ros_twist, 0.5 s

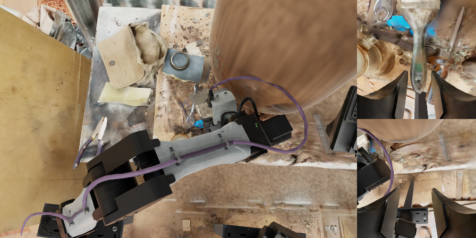R 222 -280 317, 63 -1 -78, -1 -100 0, 49. L 251 -101 44, 46 21 -86, 43 -90 1, 35. Camera 55 1 778, 32 2 -95, 11 -99 1

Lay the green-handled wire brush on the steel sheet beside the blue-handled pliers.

right_twist: {linear: {x: 0.000, y: 0.000, z: 0.000}, angular: {x: 0.00, y: 0.00, z: 0.00}}
right_gripper: {position: 0.050}
left_twist: {linear: {x: 0.001, y: 0.001, z: -0.002}, angular: {x: 0.01, y: 0.01, z: 0.00}}
left_gripper: {position: 0.000}
